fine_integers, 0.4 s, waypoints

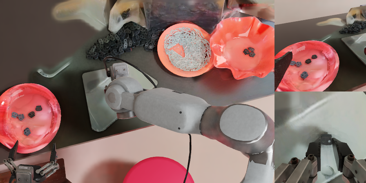R 600 -19 24, 34 4 -94, 13 -99 0, 21. L 419 218 146, 95 -12 -28, -12 -99 1, 100. Camera 147 -53 1376, 31 -2 -95, -5 -100 0
60028,-1882,2431,-30660,-1980,-5354,2064,41864,21818,14589,24438,-1457,18373,10040

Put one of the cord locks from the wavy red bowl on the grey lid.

60030,-2029,1851,-30743,-2031,-5348,3564,41864,21818,14589,24438,-1457,18373,10040
